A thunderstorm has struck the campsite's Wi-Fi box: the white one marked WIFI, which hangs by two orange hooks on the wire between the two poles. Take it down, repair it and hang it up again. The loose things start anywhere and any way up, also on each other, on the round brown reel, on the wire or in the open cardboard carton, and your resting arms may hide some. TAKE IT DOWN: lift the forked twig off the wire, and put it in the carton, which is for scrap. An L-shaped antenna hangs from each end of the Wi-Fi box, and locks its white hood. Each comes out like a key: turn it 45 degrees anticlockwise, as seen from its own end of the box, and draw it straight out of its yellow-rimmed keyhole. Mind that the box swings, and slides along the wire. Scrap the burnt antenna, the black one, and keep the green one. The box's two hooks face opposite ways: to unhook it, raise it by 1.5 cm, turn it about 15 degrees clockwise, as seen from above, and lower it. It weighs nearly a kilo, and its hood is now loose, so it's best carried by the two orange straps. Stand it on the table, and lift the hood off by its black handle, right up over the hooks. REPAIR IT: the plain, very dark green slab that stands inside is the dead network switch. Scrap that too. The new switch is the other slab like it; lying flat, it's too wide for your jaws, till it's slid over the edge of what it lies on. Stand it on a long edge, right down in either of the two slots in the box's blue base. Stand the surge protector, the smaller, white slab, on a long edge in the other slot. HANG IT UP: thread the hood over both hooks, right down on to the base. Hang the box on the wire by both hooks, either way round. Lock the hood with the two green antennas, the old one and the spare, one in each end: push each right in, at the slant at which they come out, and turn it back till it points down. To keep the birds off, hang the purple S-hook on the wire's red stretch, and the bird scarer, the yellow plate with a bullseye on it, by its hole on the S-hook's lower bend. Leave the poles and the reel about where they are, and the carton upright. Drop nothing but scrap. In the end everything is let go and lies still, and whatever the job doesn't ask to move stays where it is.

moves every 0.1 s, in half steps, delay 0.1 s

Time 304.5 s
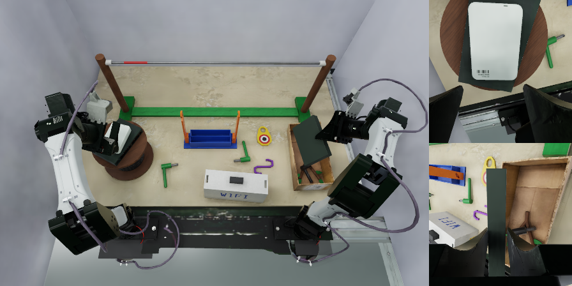C561 R594697368448566555582556510025 L410689351514587547596499473087

R515546522492520518490
R500558511494510517490
R490564504494504517490
R489548500495502515490
R489538500498502513490
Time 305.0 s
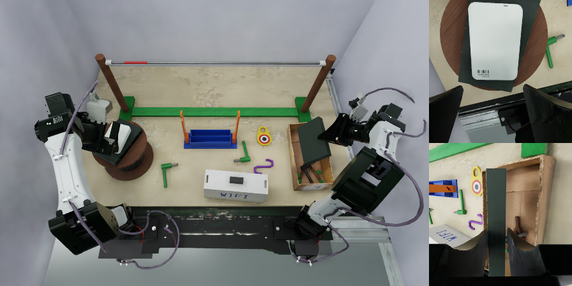C561 R598706370451565557581559502025 L410689351514587547596499473087

R489530500500502511490
R486530500498500513490
R484528498495500513490
R484528498495500513490
R483526497495500513490
